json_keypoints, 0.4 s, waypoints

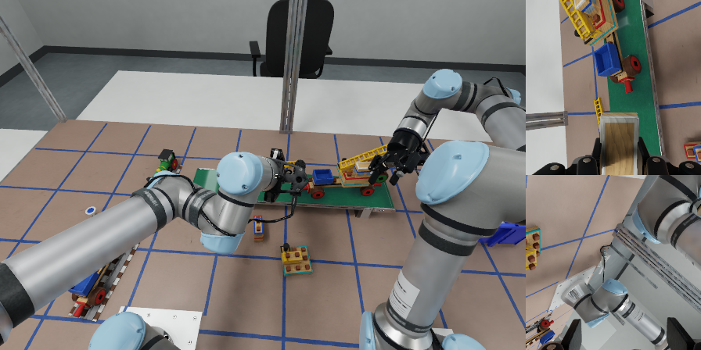R 414 -255 316, -79 52 -34, -58 -43 69, 72. L 402 31 332, 64 -28 -72, -73 10 -68, 31. Camera -110 57 897, 67 3 -74, 6 -100 1
{"right": {"points": [508.3, -317.0, 356.9, 440.9, -235.3, 283.9, 387.2, -274.9, 347.7]}, "left": {"points": [326.0, 64.2, 418.0, 383.6, 33.1, 314.2, 421.0, 28.1, 349.1]}}

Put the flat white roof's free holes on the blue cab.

{"right": {"points": [508.4, -317.3, 356.6, 441.0, -235.6, 283.8, 387.4, -275.1, 347.4]}, "left": {"points": [346.5, 65.1, 375.9, 400.9, 37.2, 272.2, 417.8, 42.0, 281.7]}}
